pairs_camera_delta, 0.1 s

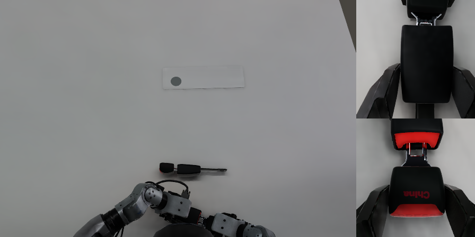R 111 322 952, -61 8 79, 37 -85 37, 51. L 21 291 964, 65 51 57, -33 86 -38, 50. Camera 1020, 0 -39 -92

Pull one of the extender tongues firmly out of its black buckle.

R: position x=-10 y=-6 z=-7 rotation rx=+1.3 ry=-2.2 rz=+0.0 grip=-41 | L: position x=+8 y=+2 z=-8 rotation rx=+0.1 ry=+2.4 rz=+0.5 grip=-43
